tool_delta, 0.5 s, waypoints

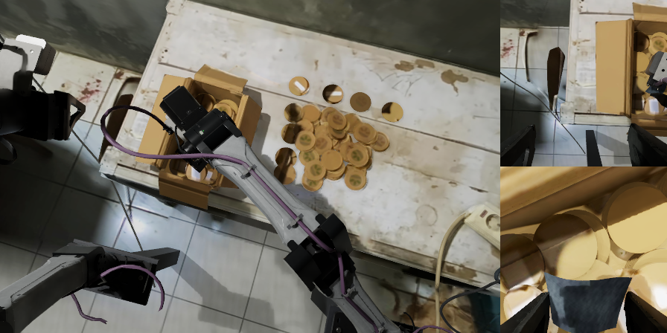R -119 716 202, -23 96 18, 64 1 77, 51. L -311 477 205, 12 88 47, 97 0 -24, 65. Camera 787, -1 98 21, 100 1 0

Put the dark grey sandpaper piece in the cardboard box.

R499501501500499500514 L499500500500499501500
